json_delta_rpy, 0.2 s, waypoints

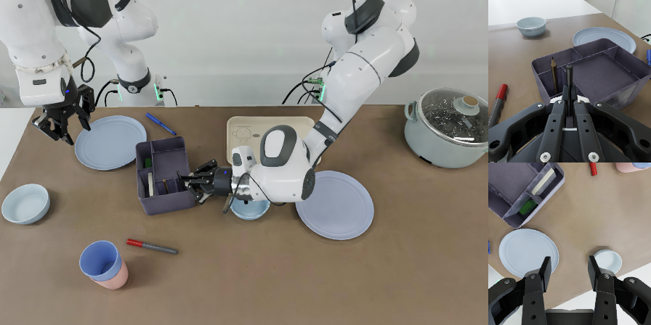R 529 -385 292, 1 -6 -100, 84 -53 4, 48. L 551 -163 120, -29 -87 -40, -95 32 1, 7. Camera 1041 -33 886, -58 3 -81, 3 100 2

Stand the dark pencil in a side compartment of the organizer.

{"right": {"position": {"x": -0.2, "y": -0.1, "z": 0.0}, "rotation": {"roll": 0.0, "pitch": 0.0, "yaw": -0.1}, "grip": 0.56}, "left": {"position": {"x": 0.0, "y": 0.0, "z": -0.2}, "grip": 0.24}}
